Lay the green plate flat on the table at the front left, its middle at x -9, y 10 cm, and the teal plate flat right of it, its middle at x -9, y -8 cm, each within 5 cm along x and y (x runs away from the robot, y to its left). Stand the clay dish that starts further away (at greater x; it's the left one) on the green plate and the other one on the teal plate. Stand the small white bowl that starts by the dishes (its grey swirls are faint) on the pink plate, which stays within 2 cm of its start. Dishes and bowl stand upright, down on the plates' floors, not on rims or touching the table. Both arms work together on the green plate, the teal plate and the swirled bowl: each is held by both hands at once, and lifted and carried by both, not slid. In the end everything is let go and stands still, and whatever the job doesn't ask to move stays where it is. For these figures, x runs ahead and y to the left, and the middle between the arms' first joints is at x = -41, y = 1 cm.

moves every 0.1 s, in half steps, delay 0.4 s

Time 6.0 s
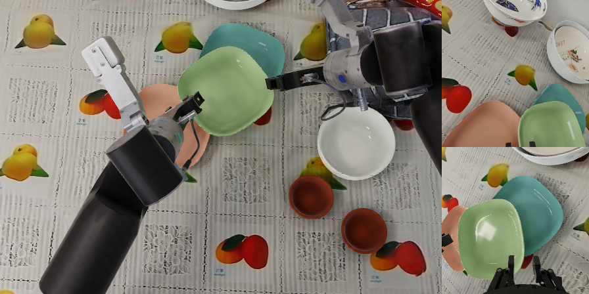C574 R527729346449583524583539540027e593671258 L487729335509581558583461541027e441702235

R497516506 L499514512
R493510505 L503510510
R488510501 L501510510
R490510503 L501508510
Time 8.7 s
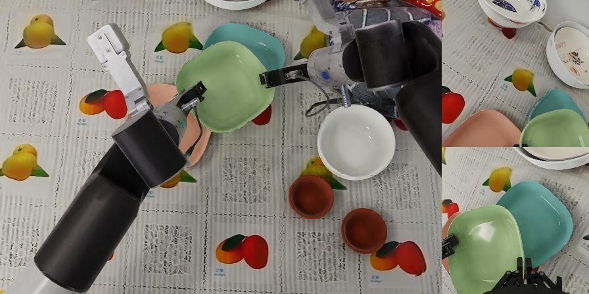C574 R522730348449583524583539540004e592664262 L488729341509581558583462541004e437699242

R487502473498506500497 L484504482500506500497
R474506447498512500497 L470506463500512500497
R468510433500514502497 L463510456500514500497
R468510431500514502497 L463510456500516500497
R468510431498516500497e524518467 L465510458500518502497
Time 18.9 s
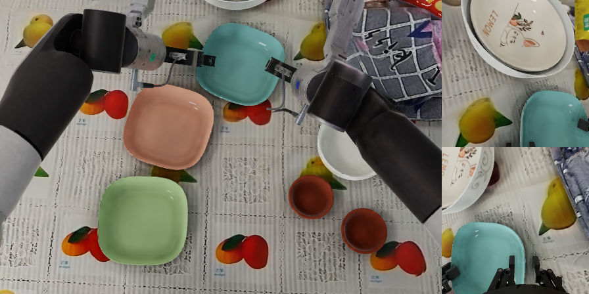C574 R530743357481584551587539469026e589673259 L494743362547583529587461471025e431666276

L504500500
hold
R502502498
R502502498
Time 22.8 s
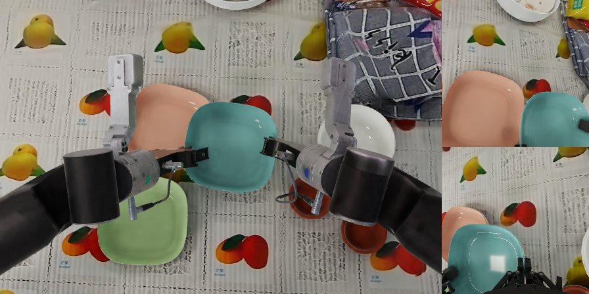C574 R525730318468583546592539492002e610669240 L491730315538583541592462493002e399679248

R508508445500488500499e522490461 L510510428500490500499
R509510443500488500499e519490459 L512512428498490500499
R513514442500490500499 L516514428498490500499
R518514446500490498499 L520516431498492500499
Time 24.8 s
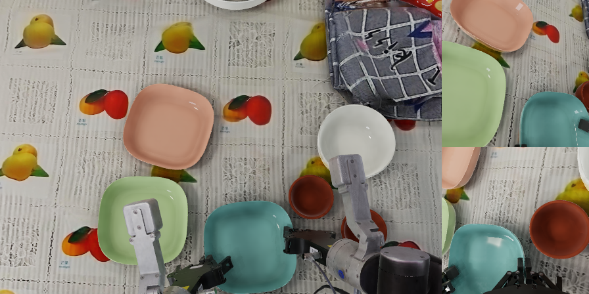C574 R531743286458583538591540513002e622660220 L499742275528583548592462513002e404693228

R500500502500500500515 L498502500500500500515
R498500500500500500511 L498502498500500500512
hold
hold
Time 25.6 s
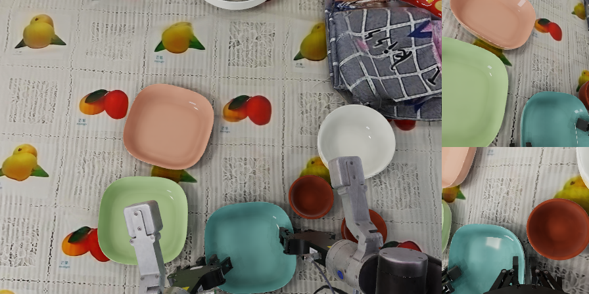C574 R531745286458583538591540513016e622660220 L499745275528583548591462513016e403693227

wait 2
R510476503 L494474501
R519454504 L488450499500502500500
R531446508500500496510 L507444507500510502510
R535450506496498496510 L530450515500516502510
R547466507496498496507 L551460522502518500507
R559484505497500494500 L559470523502520500500
R564494501495500495500 L560480527502522502500
R564496501493500495500 L558484533502522502500
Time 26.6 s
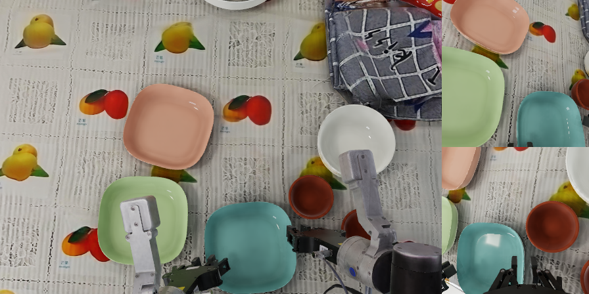C574 R535737285458584535591540513021e624655218 L499737274529584546593463509022e403692230

R567498502493500495500 L555490540500522502500
R565498503495498495500 L553492544502522502500
R567500502495500495500 L546496551502522502500
R567498502493500495500 L544500551500522502500
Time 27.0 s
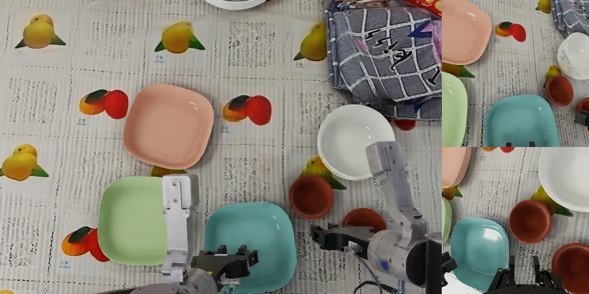C574 R545734285460586531592538513025e626647214 L510732278535584541593464495026e411693239

R561498503495500495500 L535500554502518502500
R551498504498500496500 L528500547502516500500e514470549
R542500501 L521502538500512500500e509470545
R527500503 L509500525502506502500
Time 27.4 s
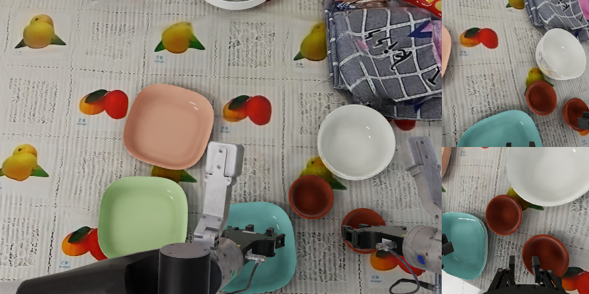C574 R557734284462589526593536512025e627640211 L520732286540585534591466479026e418691248

R522500501498500496500 L510500519500504502500
R520498500 L512502517500506502500
R521496504 L510500519500506500500
R518498502 L510500515e502482520
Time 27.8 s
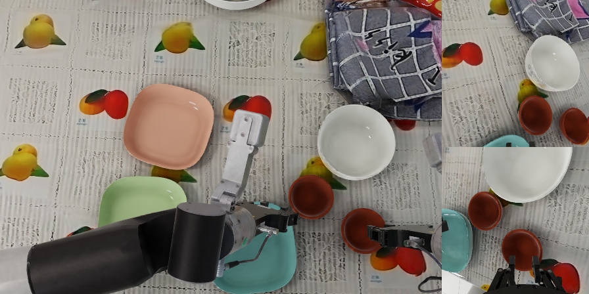C574 R566734285463590524593535512025e627637209 L525733294543585531589466470026e421687256

R518500500 L508500515500504500500e503482522
R516500500498500498500 L506500515
R516502498 L506500513500504502500
R514500502 L509500509
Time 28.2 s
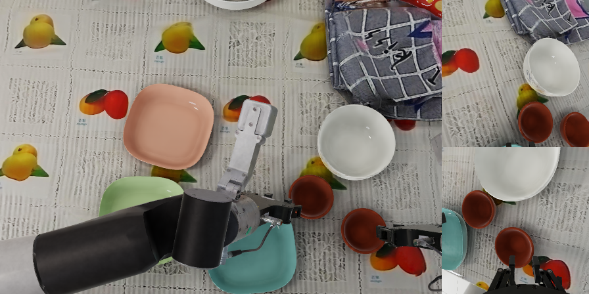C574 R569733285464591523593534512025e628636208 L527733297544585529588466467026e423686258

R510500501 L507498507
R506500499 L504498502
hold
hold
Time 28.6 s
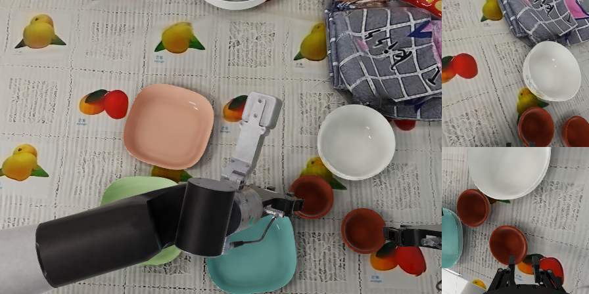C574 R572733284465591522594533512025e628635208 L528734300544586528588467465026e423683261

hold
hold
hold
hold
hold
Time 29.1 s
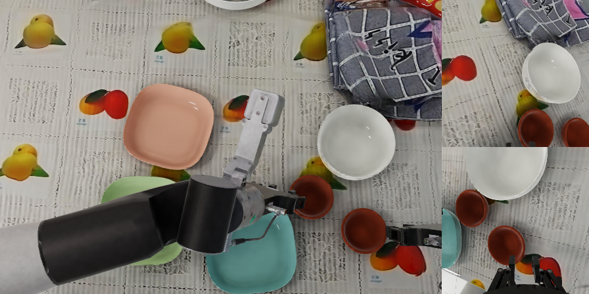C574 R573733285465591522594533512025e628635208 L528734300544586528587467465026e424683262

R495518505 L509518505
R489532507 L515532510
R485536506 L515534508
R490522503 L508520503
R493518505 L506516503
R495518507 L509518505
R493518505 L508518503
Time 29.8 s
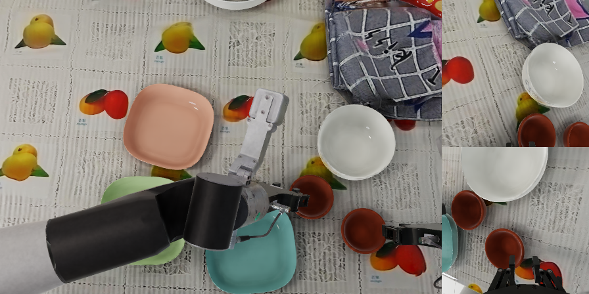C574 R572737285465591522594533512025e627638209 L530737302544585528587467464026e426683262

R495516505 L506514501
R494514503 L506514501
R496514502 L506514501
R496514504 L506514501
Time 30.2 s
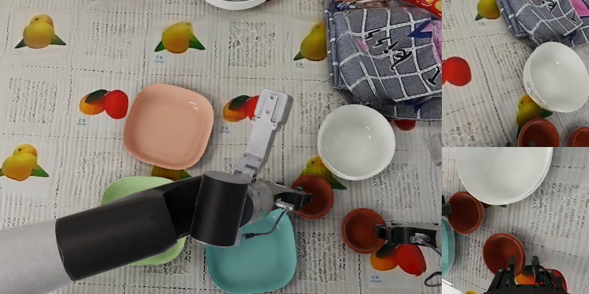C574 R570741286465591522594533512025e627641211 L532740303544585528587467464026e428684262

R495512505 L504512502
R496508502 L502506502
hold
hold
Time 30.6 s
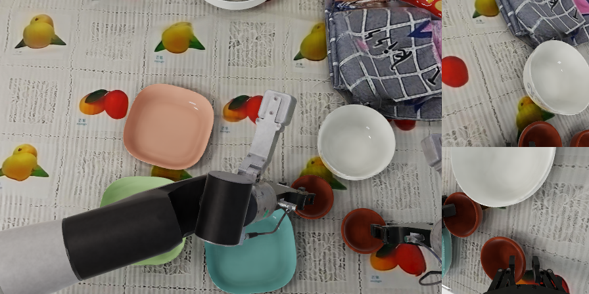C574 R569744287465591522594533512025e627643212 L533743304544586528587467464026e430684262

hold
hold
R500500500500500500475 L500502500500502500474
R500500500500500500475 L500502500500502500474
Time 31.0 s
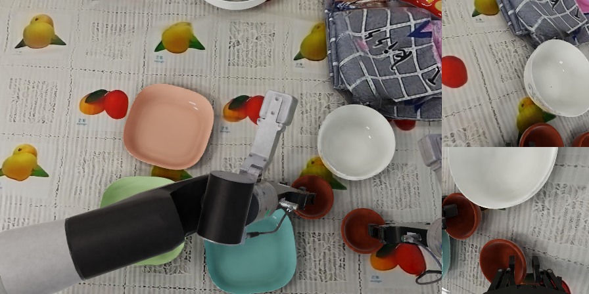C574 R569745287465591522594533512025e627644213 L534744304544586528587467464026e430685262

R500500500500500500486 L498500500502500500486
R500500500500500500495 L500500500502500500495
R500500500500500500495 L500500498500500500495
R500500500500500500495 L500500500500500500495
R500492500 L500494500
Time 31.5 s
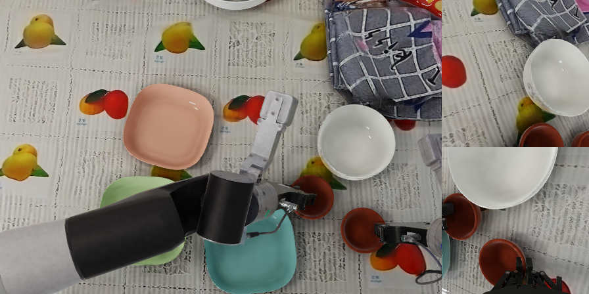C574 R569745287465591522594533512006e627644213 L534744304544585528587467464006e430685262

R500484500 L500486500
R498466502 L498466500
R496452502 L494452503
R488442503 L488442503
R482438502 L480438500
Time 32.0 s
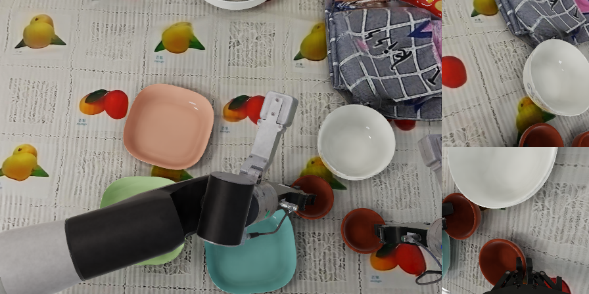C574 R569744287465591522594533511006e627644213 L534744304544585528587467464006e430684262

R486460504 L486460502
R496484502 L496486504
R500496500
R498496500
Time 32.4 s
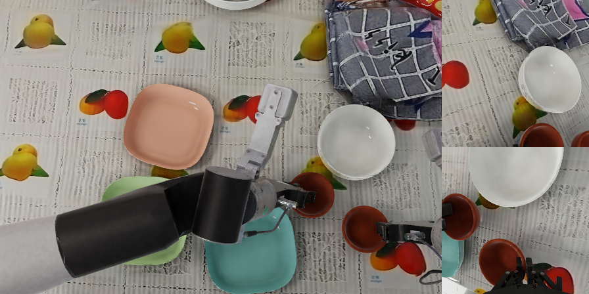C574 R567735286465591521594533511006e627640211 L532735303544586527587467464006e428683263

R498496500
R498496502
hold
hold
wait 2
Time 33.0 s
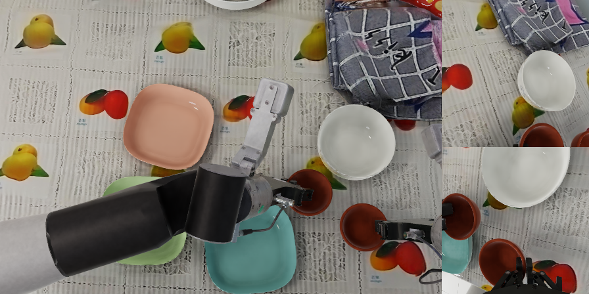C574 R566732286465591522594533511006e627639210 L531731303544585528587467464006e427682263

R483492490500498500495 L471500497500498500495
R465486480500494500495 L443500493500494500495
R457484477500492500495 L428504488498492500495
R457484479500492500495 L430504486498492500495
R451484480500492502495 L430504486498492500495
R449486480502492502495 L428504486498492500495
